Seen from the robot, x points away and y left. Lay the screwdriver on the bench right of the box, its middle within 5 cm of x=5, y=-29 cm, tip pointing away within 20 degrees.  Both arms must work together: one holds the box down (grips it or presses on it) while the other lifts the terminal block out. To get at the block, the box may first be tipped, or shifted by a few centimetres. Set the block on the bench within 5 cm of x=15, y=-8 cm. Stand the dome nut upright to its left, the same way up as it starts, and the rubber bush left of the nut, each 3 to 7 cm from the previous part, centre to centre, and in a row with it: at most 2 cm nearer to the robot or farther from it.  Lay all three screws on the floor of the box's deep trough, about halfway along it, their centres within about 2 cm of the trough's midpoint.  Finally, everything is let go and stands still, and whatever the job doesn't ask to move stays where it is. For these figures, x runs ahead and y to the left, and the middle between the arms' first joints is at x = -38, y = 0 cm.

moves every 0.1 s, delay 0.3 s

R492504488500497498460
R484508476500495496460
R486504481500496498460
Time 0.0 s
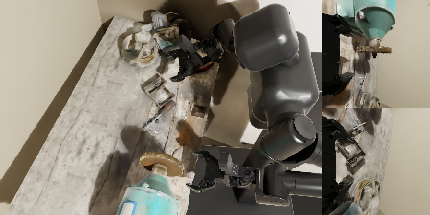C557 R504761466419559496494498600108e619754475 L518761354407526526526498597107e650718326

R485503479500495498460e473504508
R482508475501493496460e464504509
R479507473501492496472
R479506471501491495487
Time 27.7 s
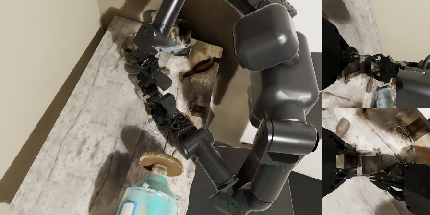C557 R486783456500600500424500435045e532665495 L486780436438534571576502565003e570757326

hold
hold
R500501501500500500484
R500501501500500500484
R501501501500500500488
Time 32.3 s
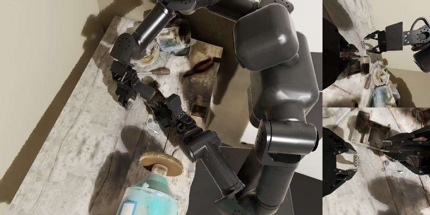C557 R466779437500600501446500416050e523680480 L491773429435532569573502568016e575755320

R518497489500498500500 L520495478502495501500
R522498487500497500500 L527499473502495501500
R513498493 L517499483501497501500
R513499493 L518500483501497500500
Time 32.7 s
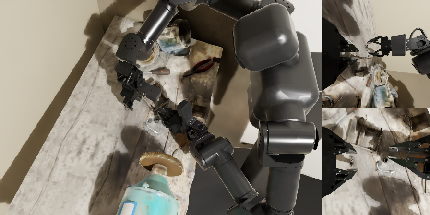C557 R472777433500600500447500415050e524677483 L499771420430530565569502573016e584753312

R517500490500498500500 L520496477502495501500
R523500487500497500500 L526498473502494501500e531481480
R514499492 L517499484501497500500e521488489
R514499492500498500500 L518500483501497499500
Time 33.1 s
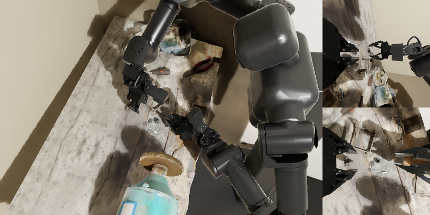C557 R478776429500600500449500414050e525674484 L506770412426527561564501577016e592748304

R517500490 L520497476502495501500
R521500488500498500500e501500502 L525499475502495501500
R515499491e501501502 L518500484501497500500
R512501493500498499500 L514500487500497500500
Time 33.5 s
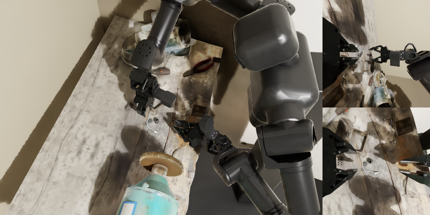C557 R485776425500600500451500413050e525673484 L514769403422525557559501581016e601742298

R511502494 L512498486501497501500
R511503493 L513499487501498500500
R510502494499499500500 L511500489500498500500
R508502495 L508500492
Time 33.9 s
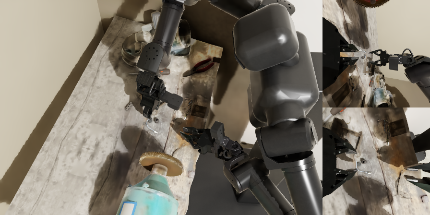C557 R491777422500600500453500412050e525672484 L520768396418522553554500584016e606735293

R506501497 L506499494501499500500
R504501497500499500500 L505499494
R505501497 L505500494500498500500
R505501496 L505501494
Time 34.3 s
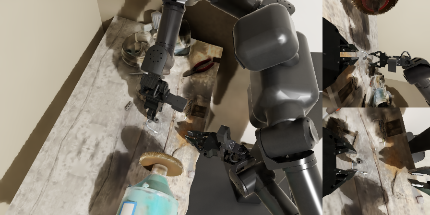C557 R494777420500600500453500412050e525673484 L524768392417522551552500585016e607731290

R505501496e500506502 L505500495
R503501497e500506502 L504500496500499501500
R503501499 L502500498
hold
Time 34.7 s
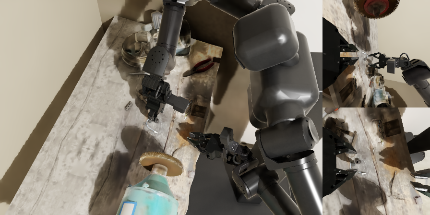C557 R495778419500600500454500411050e525673484 L526768390416521550551500586016e608729289

hold
hold
hold
R497505500500499500479
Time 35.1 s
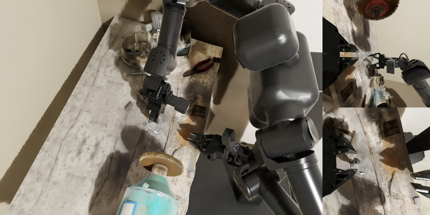C557 R496778419500600500454500411050e525674484 L527768389415521549550500586016e609728288

R495510500500499500479
R497509500500500500486
R500509500
R500509500
R501510501
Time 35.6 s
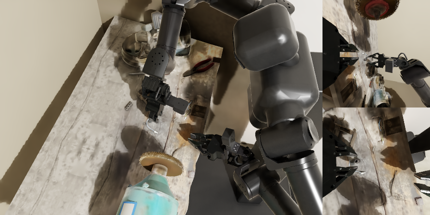C557 R495780418500600500455499411032e524675484 L527768389415521549550500587016e609728288

R501509501
R500509500
R500509500e499511500
R500508501e500512501
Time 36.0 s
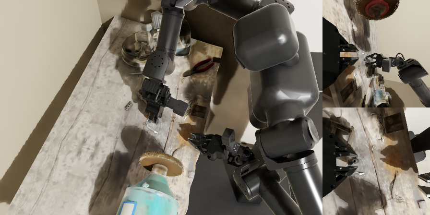C557 R495783418500600499455499411030e524677483 L527768389415521549550500587016e609728288

R501505500
hold
hold
hold
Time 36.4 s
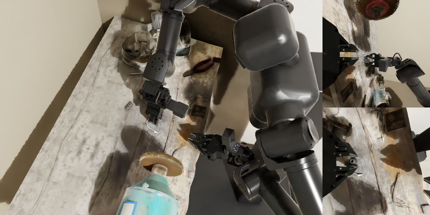C557 R495786418500600500455500411030e524680483 L527768389415521549550500587016e609728288

R500501500501500500478
R500501500501500500478
R500500500500500499486
R500500500500500499490
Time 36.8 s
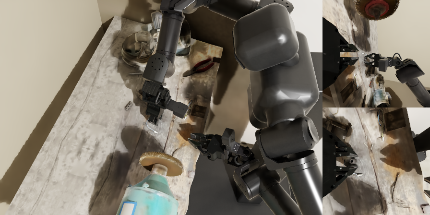C557 R495786418500600500455500411027e524681483 L527768389415521549550500587016e609728288

R500500500500500500490
R501500500500500500490
hold
hold
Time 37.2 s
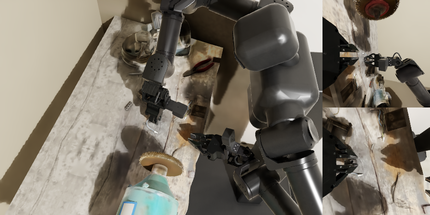C557 R495786419500600500455500411020e524681483 L527768389415521549550500587016e609728288

R495484501
R490468502
R475471503499499501490
R466485504499498501490
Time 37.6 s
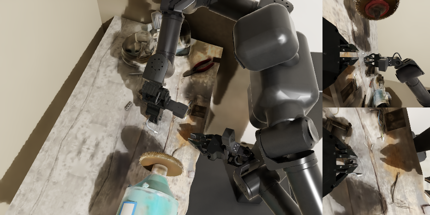C557 R495785419500600500455501411020e524680483 L527768389415521549550500587016e609728288

R462493507500498501490
R475496504
R475499504501499500490
R470502504501498500490
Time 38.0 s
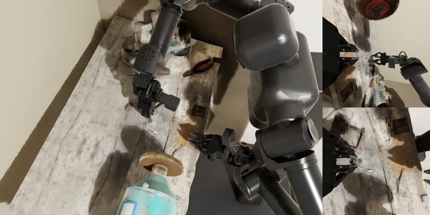C557 R485777420500600500457500410020e524677483 L527768389415521549550500587016e609728288

R465503505500498501490
R475503504
R484509503
R490514501
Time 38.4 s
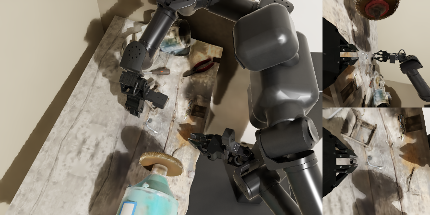C557 R474776422500600500459500409020e522680479 L527768389415521549550500587016e609728288

R493516501
R494513502e500518495
R495510502e500517497
R497509499499499499490
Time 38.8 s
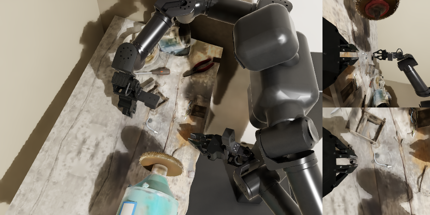C557 R467780423500600500460500408020e521685474 L527768389415521549550500587016e609728288

R497507500
R496506500
R496506500
R496507500
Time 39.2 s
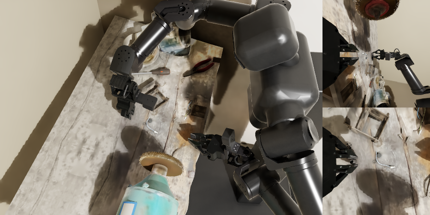C557 R465784424500600500461500408020e521690472 L527768389415521549550500587016e609728288

R498505500e501509500
R500502500e501506503
hold
hold
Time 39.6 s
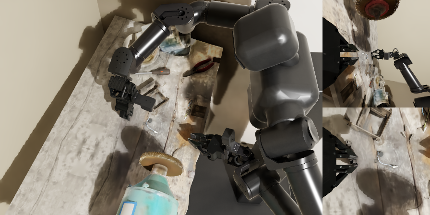C557 R464786424500600500461500408020e521692470 L527768389415521549550500587016e609728288

hold
hold
R500500501501500500514
R500500501500500500511
R505486499500498500508
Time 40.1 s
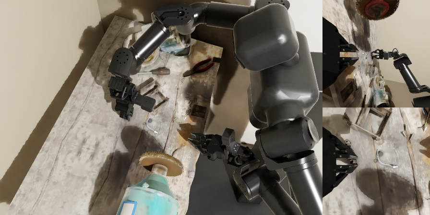C557 R464786423500600500461500408020e521694471 L527768389415521549550500587016e609728288

R510472498500497500500
R519474495500494501500
R529486494500491501500
R534495494500490500500
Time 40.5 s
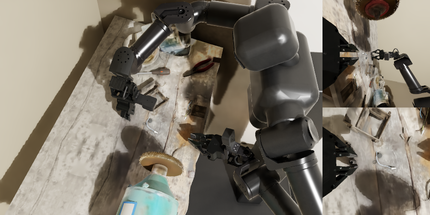C557 R466783424501600500462501407029e521692473 L527768389415521549550500587016e609728288

R522497497500494500500
R516499498500495500500
R516502498500495500500e503502509
R516502498500495500500e503503508
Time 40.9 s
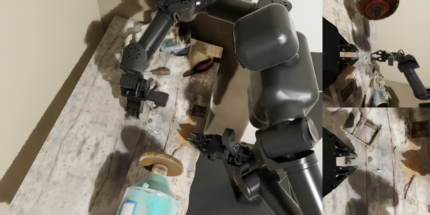C557 R476778421500600500473500404029e523686480 L527768389415521549550500587016e609728288

R514502497500497500500
R511501498500497500500
R508501499
R506501499500498500500
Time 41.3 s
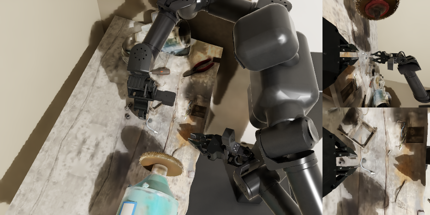C557 R483779420500600500479500402029e524686483 L527768389415521549550500587016e609728288

R506501499
R507501500500498500500
R507501500500498500500
R504500500
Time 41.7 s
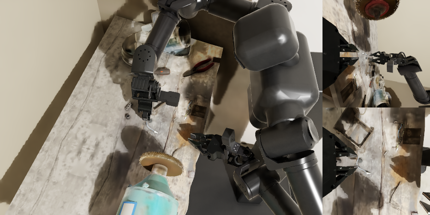C557 R486779419500600500482500402029e524685484 L527768389415521549550500587016e609728288

hold
hold
hold
hold
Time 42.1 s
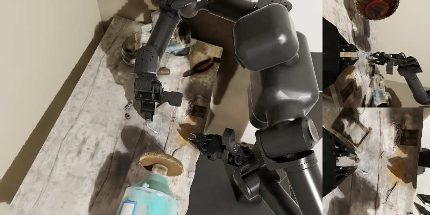C557 R488779419500600500484500401029e524685485 L527768389415521549550500587016e609728288

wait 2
R503505501500500500495
R505509501500499500495
R505508501
R503508500
R502508500
R501510500
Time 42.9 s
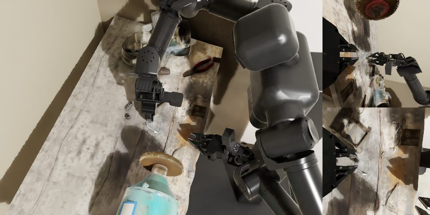C557 R489781419500600500485500401025e524686485 L527768389415521549550500587016e609728288

R501509499
R501508499
R501508499
R500507500
